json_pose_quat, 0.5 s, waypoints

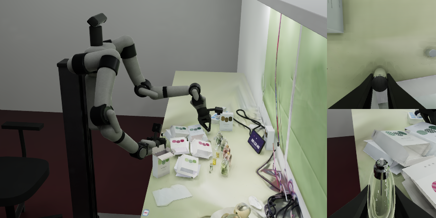R 299 4 33, 26 94 -20, 96 -27 0, 28. L 541 196 31, 34 -1 -94, -3 -100 0, 18. Camera 471 -1756 857, -9 94 -34, 100 9 0
{"right": {"position": [0.299, 0.004, 0.033], "rotation": [0.383, -0.618, -0.468, -0.502], "gripper": 0.028}, "left": {"position": [0.541, 0.196, 0.031], "rotation": [0.004, 0.985, -0.012, 0.174], "gripper": 0.018}}

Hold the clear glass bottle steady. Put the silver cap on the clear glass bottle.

{"right": {"rotation": [0.384, -0.618, -0.467, -0.502], "gripper": 0.022}, "left": {"position": [0.537, 0.189, 0.118], "rotation": [0.022, 0.955, -0.077, 0.286], "gripper": 0.011}}
